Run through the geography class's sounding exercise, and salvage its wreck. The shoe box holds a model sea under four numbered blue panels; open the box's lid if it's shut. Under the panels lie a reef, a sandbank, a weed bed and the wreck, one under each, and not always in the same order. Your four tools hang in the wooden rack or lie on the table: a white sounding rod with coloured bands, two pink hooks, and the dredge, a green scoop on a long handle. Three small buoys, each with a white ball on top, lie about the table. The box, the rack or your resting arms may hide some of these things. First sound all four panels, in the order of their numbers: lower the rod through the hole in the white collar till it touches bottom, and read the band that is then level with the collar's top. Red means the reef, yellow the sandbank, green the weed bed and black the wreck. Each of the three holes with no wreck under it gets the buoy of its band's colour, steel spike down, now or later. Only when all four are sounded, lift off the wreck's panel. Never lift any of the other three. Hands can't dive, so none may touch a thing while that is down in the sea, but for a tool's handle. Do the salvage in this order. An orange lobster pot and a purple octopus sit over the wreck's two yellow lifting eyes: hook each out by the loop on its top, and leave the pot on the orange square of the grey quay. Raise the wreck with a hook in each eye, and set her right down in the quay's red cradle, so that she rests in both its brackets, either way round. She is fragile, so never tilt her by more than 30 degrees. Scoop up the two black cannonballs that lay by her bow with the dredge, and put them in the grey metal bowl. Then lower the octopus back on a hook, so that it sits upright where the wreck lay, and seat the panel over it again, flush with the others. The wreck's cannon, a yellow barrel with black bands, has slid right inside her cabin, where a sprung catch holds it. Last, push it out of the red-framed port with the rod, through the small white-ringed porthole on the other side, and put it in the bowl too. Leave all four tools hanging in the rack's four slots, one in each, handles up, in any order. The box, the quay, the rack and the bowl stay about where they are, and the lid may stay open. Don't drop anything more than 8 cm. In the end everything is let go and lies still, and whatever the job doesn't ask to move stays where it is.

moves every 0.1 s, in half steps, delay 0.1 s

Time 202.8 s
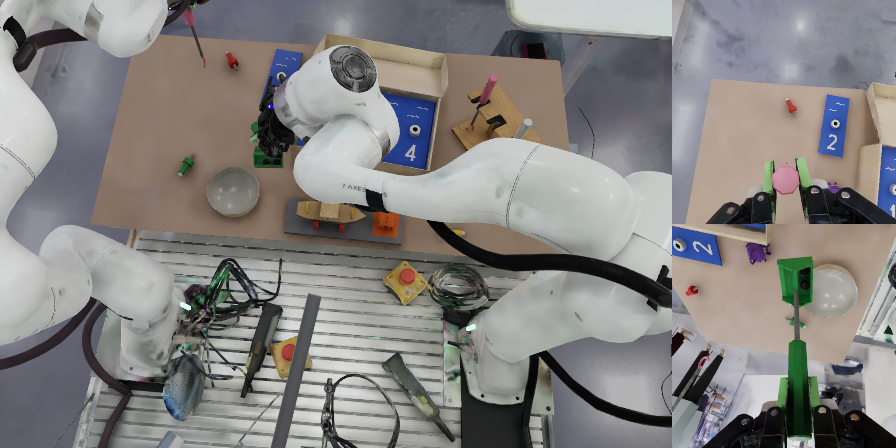C567 R463714384450584522502526404019e594648308 L429691445492584554599500514019e386654301

R452518458500496500490
R452518458500494502490
R452520460
R452520460502496502490
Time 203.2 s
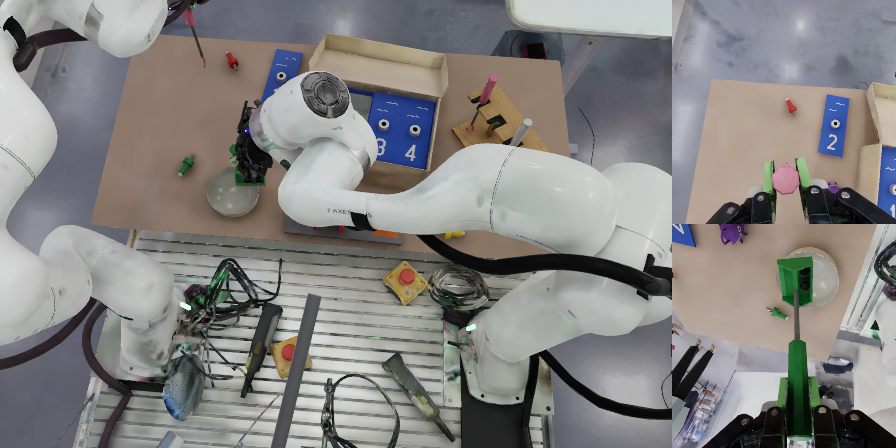C567 R454718376450584520505526404019e590648310 L429691445492584554599500514019e386654301

R454518458500494500490
R471512477
R483516491
R488526493
